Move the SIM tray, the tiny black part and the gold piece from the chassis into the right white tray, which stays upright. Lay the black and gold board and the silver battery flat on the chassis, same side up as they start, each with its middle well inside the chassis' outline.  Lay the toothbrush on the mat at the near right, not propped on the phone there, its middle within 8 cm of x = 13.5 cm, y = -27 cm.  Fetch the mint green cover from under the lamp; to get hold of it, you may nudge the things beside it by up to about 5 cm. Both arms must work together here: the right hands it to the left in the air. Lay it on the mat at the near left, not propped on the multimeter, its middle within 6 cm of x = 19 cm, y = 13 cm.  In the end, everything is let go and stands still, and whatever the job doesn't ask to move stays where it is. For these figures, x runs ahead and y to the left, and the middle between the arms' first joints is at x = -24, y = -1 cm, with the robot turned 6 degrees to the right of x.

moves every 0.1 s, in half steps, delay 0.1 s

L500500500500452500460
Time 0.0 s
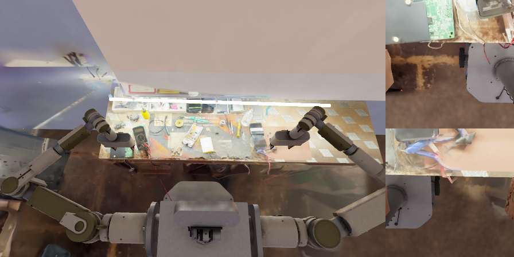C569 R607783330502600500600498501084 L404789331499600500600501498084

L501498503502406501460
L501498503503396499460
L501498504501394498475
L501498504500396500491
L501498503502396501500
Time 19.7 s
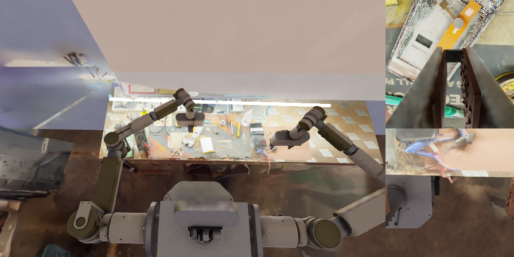C569 R607783330502600500600498501084 L492813368500600502400500498008

L465522541523498508500
L457522553529496508500
L457520560535498508500
L458514564538498506500
L462506563539500504500
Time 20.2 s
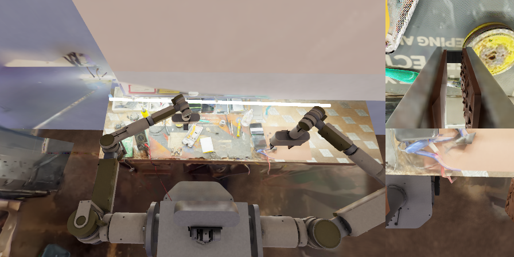C569 R607783330502600500600498501084 L482818382493596528400494495008

L466494565541502503500
L476486560540504499500
L482480553539504498500
L487476544535504497500
L498474533529506495500
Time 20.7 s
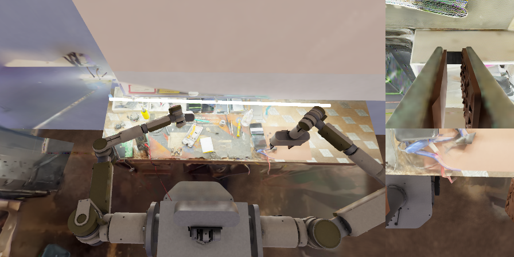C569 R607783330502600500600498501084 L476815398494579561400497495008

L498474527525506496500
L501478517518506496500
L501488509511504497500
L499496504
hold
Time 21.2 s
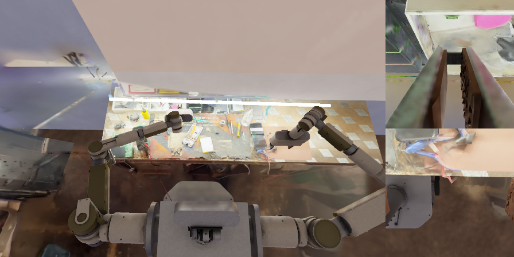C569 R607783330502600500600498501084 L476810403500567574400501499008

hold
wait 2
L499510508
L501518515
L501520517
L500520519
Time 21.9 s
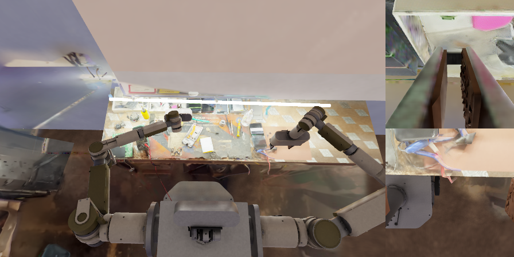C569 R607783330502600500600498501084 L475812405500567575400501499008

L500520519497498501500
L499516515
L501516515
L501520517
L500520519
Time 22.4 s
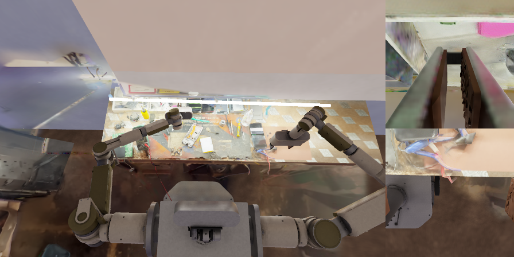C569 R607783330502600500600498501084 L475817410499567574400500498008

L500520519
L498520518
L499516515
L500508506500500500509
L502502501500500500509
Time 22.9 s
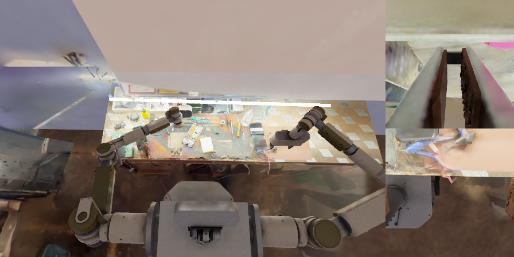C569 R607783330502600500600498501084 L475821414499567574400500498011

hold
hold
hold
hold
L499492491
L499484483
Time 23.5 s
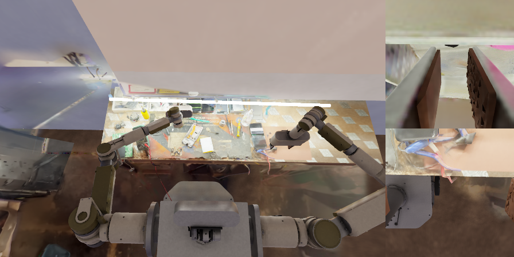C569 R607783330502600500600498501084 L475821414499567574400500498017

L501462458
L500442437
L502434431
L500432430
L498464461
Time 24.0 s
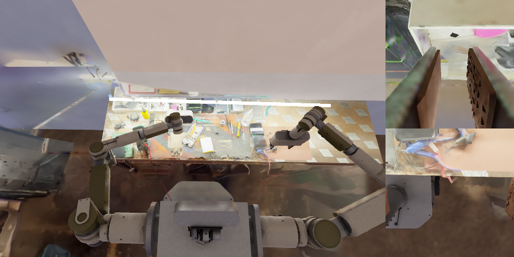C569 R607783330502600500600498501084 L476809399499568574400500498017

L501490492
hold
hold
hold
L499504497498498499500
L499514491492494497500
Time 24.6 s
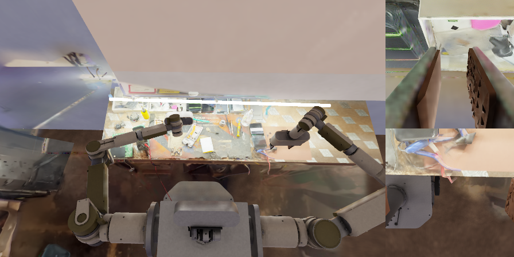C569 R607783330502600500600498501084 L476806397499567574400500498017

L500526481484486492500
L501534471474480489500
L505538460468474487500
L512536451465470484500
L521534442461468483500
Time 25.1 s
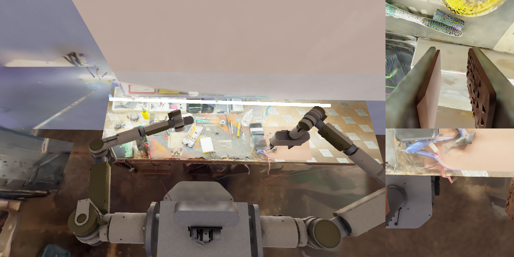C569 R607783330502600500600498501084 L476815388494583556403507479017

L525526437461464485500
L533516431461464485500
L540506431461468485500
L545494435463470486500
L544488443468474487500
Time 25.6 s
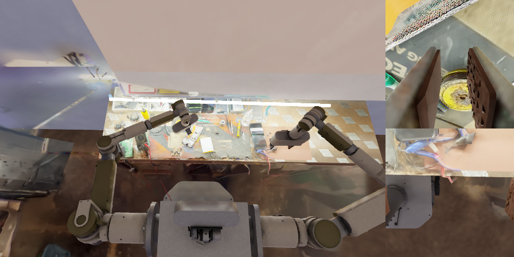C569 R607783330502600500600498501084 L484820370495598519416506446017

L538486454474478489500
L531486464479484493500
L517490480489492496500
L509496492
hold
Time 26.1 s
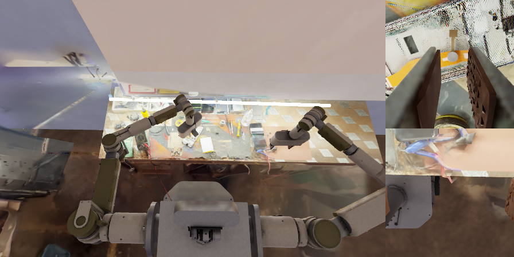C569 R607783330502600500600498501084 L492817361500600500425500433017

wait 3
L500512500
L499538502
L499542502
L501522498
L501506498
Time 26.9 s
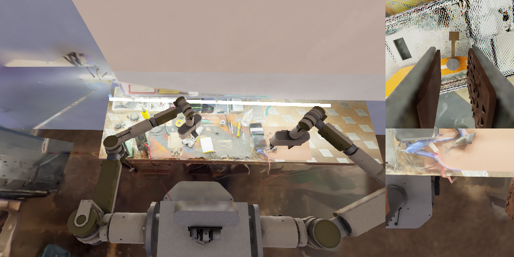C569 R607783330502600500600498501084 L491823361500600500426500433017

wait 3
L500502500
L500504500
L500504500
L500506500
L500506500
L502504501
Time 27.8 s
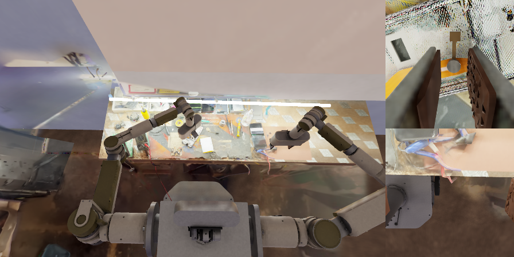C569 R607783330502600500600498501084 L491824361500600500426500433017

L500504500
L500506500
L500506500
L500504500
L500504500
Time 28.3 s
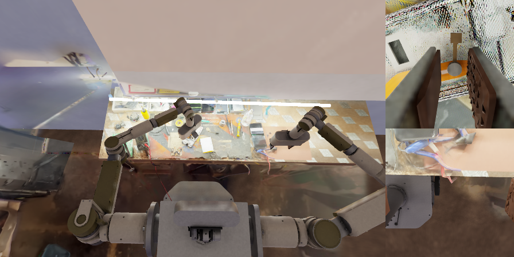C569 R607783330502600500600498501084 L491825361500600500426500433017

L500506500
L500506500
L500506500
L500500500
L500500500
L500500500
L500498500
L498496499
hold
L500500500500500500489
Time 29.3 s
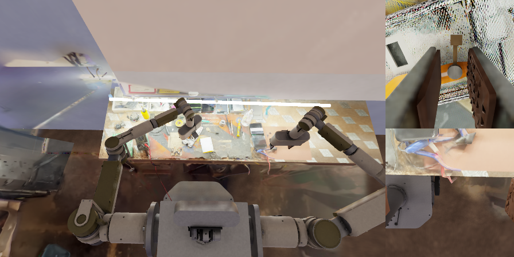C569 R607783330502600500600498501084 L492826361500600500426500433017

L500502500500500500489
hold
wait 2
L500490500
L500480500
L500446500
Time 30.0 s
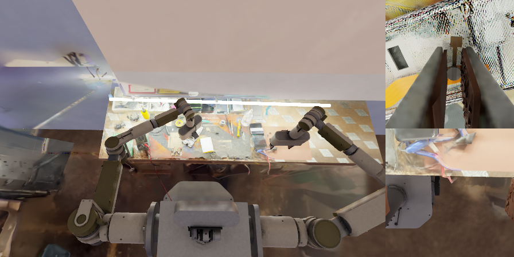C569 R607783330502600500600498501084 L492825361500600500425500433008

L499416502
L501448503
L501488503
hold
hold
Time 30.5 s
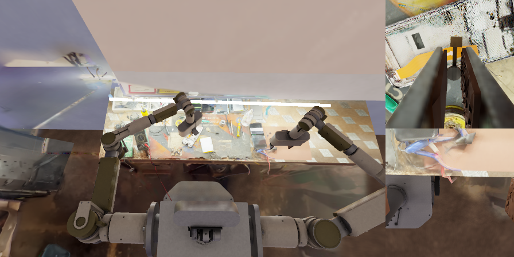C569 R607783330502600500600498501084 L492813361500600500425501433008

hold
L496502505502502501500
L485510518509506503500
L473516537519512506500
L463520553525520508500
L457520566532524511500
L454516575536528512500
